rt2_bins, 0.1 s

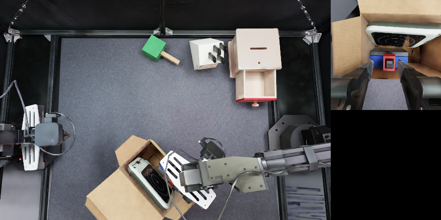R -116 -31 208, -25 23 -94, 70 71 -1, 39. L 16 270 227, 3 -45 -89, 100 10 -1, 0. Camera -3 -1 857, 14 0 -99, 0 -100 0

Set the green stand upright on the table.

0 136 128 128 129 123 142 71 128 128 128 128 128 128 255
